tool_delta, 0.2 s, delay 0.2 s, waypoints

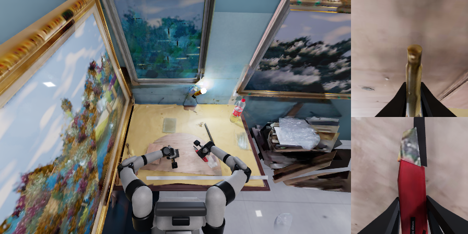R 237 1170 514, -13 98 16, 78 0 63, 31. L -14 1168 497, -11 97 24, -98 -6 -21, 15. Camera 1223, 1 79 62, 100 -2 0

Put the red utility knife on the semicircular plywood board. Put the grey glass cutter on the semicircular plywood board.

R502491521501499499469 L509483515500500500485
